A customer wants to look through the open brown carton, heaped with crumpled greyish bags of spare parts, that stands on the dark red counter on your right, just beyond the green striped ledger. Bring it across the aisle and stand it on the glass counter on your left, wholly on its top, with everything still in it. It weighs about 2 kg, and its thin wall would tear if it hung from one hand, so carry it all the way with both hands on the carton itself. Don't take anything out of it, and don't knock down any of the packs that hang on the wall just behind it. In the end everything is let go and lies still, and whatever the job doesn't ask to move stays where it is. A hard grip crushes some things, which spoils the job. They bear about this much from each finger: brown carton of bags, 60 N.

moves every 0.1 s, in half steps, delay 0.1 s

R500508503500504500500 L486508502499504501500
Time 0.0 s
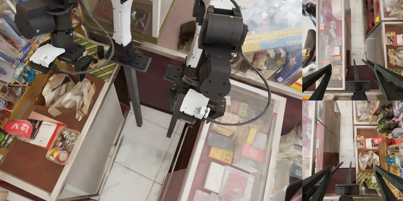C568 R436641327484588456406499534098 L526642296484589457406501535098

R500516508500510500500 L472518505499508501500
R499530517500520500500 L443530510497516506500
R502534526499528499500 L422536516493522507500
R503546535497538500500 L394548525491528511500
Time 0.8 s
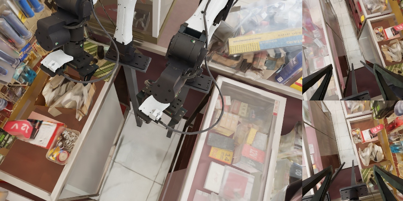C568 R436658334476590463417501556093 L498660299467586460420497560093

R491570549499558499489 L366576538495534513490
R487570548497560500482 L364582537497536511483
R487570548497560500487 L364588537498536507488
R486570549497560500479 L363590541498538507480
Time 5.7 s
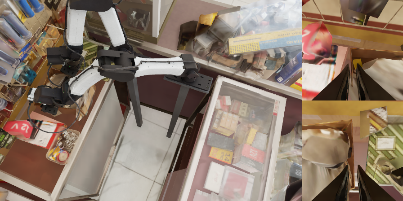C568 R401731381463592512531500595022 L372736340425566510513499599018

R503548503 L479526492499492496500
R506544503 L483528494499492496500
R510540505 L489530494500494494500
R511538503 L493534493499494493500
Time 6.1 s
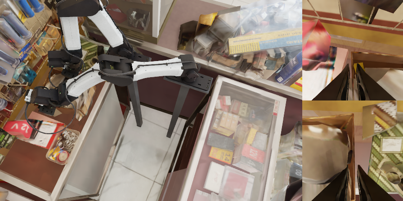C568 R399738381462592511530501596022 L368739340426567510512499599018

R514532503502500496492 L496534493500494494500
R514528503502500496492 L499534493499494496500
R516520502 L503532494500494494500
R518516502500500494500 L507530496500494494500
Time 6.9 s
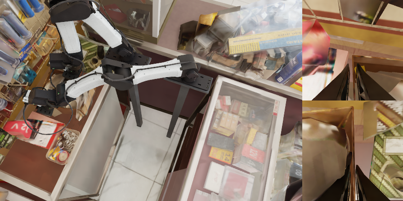C568 R398742382462592512530500595015 L365741340426567509512499599018

R517510501500500494500 L510528496500494494500
R517510501 L511528498500496494500
R517508501 L511526498500498494500
R516508502 L511526500500500494500
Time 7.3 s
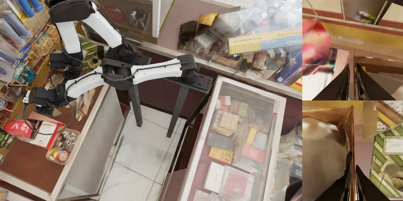C568 R398742382462592512530500595015 L365741339426567508510499600018

R514508503 L511524500499500493500
R514506503 L511524500499500493500
R514506503 L511522500499500493500
R511504503 L511520500500500494500
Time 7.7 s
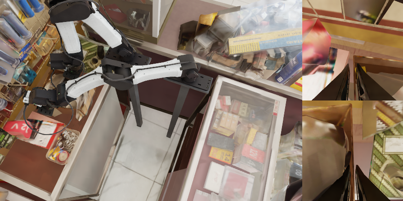C568 R398743382463592512530500595015 L365741339426567508510499600018

R510504502 L508518500
R508504500 L511520500500500494500
R506502500 L510518502
L510518502
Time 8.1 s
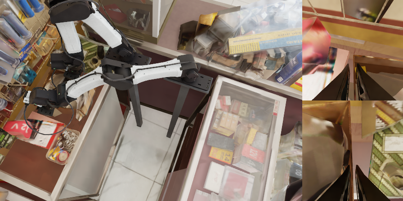C568 R399743382463592512531500595015 L365742339426567508509499600018

L510516502
L510516502
L508516500
L508516500
L508514500
R496500496500498500486 L503510503500502497482
R496500493500498500486 L503508506500500500482
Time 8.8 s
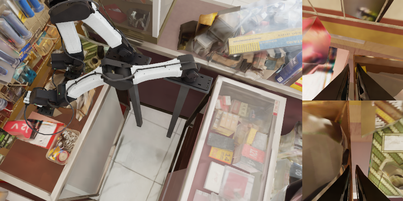C568 R400743382464592512531500595009 L365742340426567508509499600011

R496500496 L500506497
R497500497 L504510499
R499490496 L506496497
R503480494 L510484496
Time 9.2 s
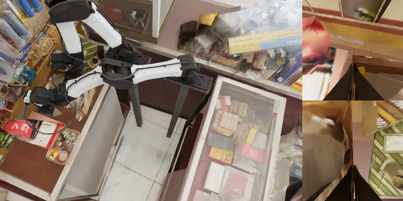C568 R400743382463592511530500595003 L365742340426566508509499600003

R509466492 L516466493
R512452489 L520448489
R513434485503498509498 L527428482
R511420479502498514498 L528406474
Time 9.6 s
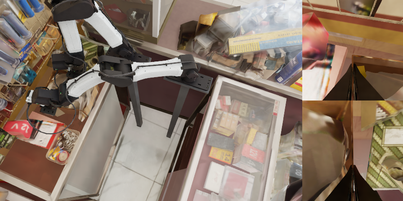C568 R406742381470595511532499595003 L369742341428569510512498599003

R512414472504496519498 L532392464497496508498
R508414465502496523498 L530376456493496512498
R496420460498496527498 L517372451490496518498
R480428461495496530498 L497366450487496524498
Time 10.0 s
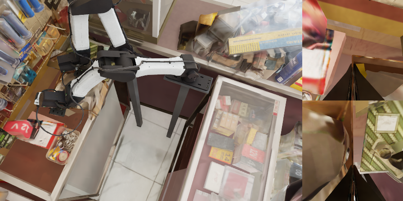C568 R417737380477596514531494595003 L381742340434574514511491599003

R456438465495496532498 L473366457485496528498
R440442468493498534498 L455366460482498531498
R433444472493498534498 L446366463482498533498
R433444472493498531498 L445366464482498533498
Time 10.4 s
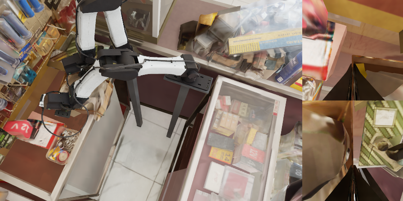C568 R423735379478596515531492595003 L387742338437576515510489599003

R433446472493498531498 L446366463482498531498
R430446472492498532498 L445366464482498531498
R432448474493498531498 L445368464482498531498
R444448473493498528498 L457372466484498529498
